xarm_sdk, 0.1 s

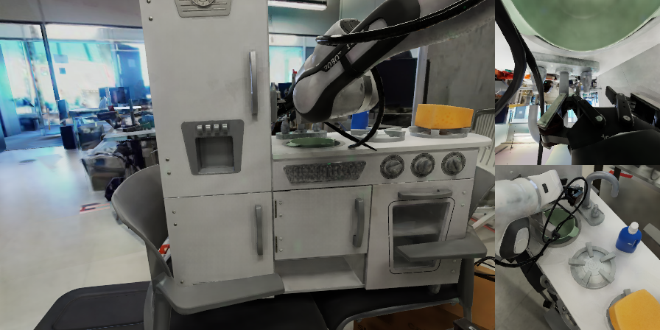R 968 42 148, 84 5 -54, -5 100 1, 60. Camera 211 407 215, 92 -30 -24, -32 -95 -5
arm.set_servo_cartesian([968.0, 41.6, 148.1, 179.3, 57.6, -177.5])
arm.set_gripper_position(582)

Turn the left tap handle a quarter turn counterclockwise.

arm.set_servo_cartesian([969.6, 41.6, 147.2, 179.7, 57.5, -177.1])
arm.set_gripper_position(580)
